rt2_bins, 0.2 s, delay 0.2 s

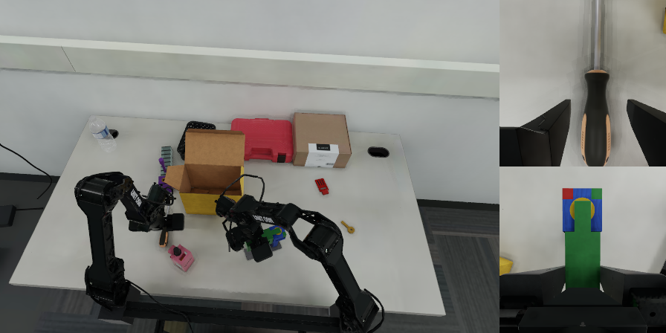R 229 -59 145, 10 -24 -97, -90 -43 1, 38. L 270 303 57, 25 3 -97, 12 -99 0, 44. Camera -138 -41 1136, 55 3 -84, 9 -100 2

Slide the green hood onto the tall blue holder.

0 129 128 128 128 128 128 255 128 128 128 128 128 128 114
